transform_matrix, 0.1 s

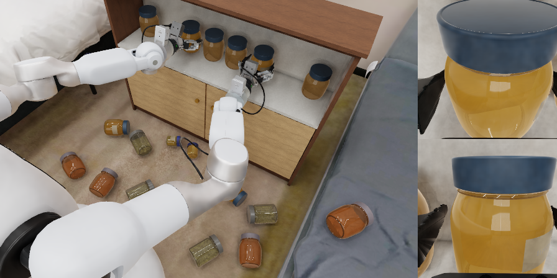R 905 -148 500, 100 2 9, 2 -100 0, 96. L 901 175 484, 96 1 -27, 1 -100 0, 95. Camera 6 -415 1171, 53 29 -80, 51 -86 3
right matrix: -0.091 0.016 0.996 0.905 -0.003 -1.000 0.016 -0.148 0.996 -0.001 0.091 0.500; gripper: 0.096
left matrix: 0.271 0.007 0.963 0.901 0.002 -1.000 0.006 0.175 0.963 0.000 -0.271 0.484; gripper: 0.095

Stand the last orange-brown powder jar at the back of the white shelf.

right matrix: -0.088 0.015 0.996 0.905 -0.002 -1.000 0.015 -0.149 0.996 0.000 0.088 0.498
left matrix: 0.279 0.008 0.960 0.900 0.001 -1.000 0.008 0.176 0.960 -0.002 -0.279 0.481
